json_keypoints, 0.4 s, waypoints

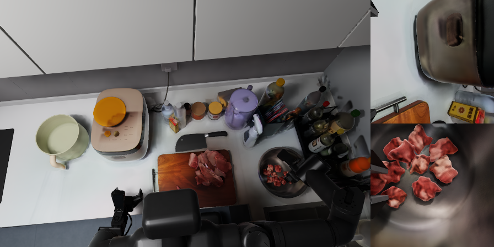R 236 -590 46, 0 0 -100, 59 -81 0, 30. L 256 229 110, 81 -12 -57, -15 -99 -1, 107. Camera 65 -45 1342, 38 -3 -93, -10 -99 -1
{"right": {"points": [236.0, -590.4, 165.8, 221.7, -569.8, 45.8, 251.1, -610.5, 45.8]}, "left": {"points": [158.3, 242.9, 178.7, 246.3, 166.4, 109.5, 265.2, 291.5, 110.8]}}

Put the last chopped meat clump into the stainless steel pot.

{"right": {"points": [233.3, -591.6, 158.0, 215.4, -566.5, 38.0, 251.4, -616.3, 38.0]}}
